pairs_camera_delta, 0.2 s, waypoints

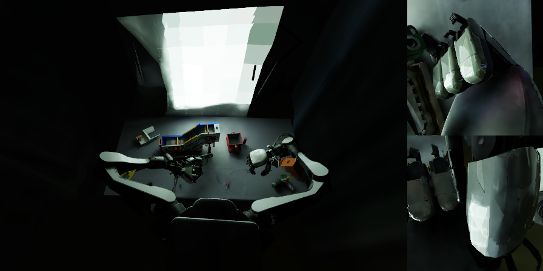R 305 213 1186, -3 95 30, 98 8 -16, 28, tips 30 98 74, 32 44 78, 27 73 8, 43 70 -3, 56 69 -17. L -17 152 1193, 52 -54 66, 14 82 56, 22, tips 27 -93 79, 28 -44 81, 22 -72 16, 38 -71 6, 54 -70 -5. Camera 1221, 2 -54 -84

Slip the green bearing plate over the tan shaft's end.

R: position x=+0 y=+0 z=+0 grip=+6 thumb thumb_x=+0 thumb_y=+0 thumb_z=+0 index index_x=+0 index_y=+0 index_z=+0 | L: position x=+9 y=-11 z=-2 rotation rx=+9.0 ry=-0.1 rz=+4.9 grip=-22 middle middle_x=+0 middle_y=+0 middle_z=+0 ring ring_x=+0 ring_y=+0 ring_z=+0
